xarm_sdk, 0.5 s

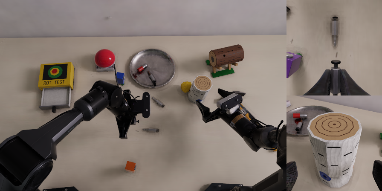R 357 -253 92, 81 44 -39, 48 -88 0, 94. L 264 39 114, -1 -26 -96, -100 7 -1, 11. Camera 1 1 876, 43 0 -90, -2 -100 0
right.set_servo_cartesian([356.6, -253.2, 91.6, -179.6, -67.2, 28.2])
right.set_gripper_position(805)
left.set_servo_cartesian([263.7, 38.7, 114.4, -179.7, -15.3, -94.1])
left.set_gripper_position(96)

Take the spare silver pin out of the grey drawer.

right.set_servo_cartesian([356.5, -253.2, 91.6, -179.5, -67.3, 28.2])
right.set_gripper_position(809)
left.set_servo_cartesian([286.7, -6.1, 73.8, -180.1, -15.1, -97.8])
left.set_gripper_position(0)
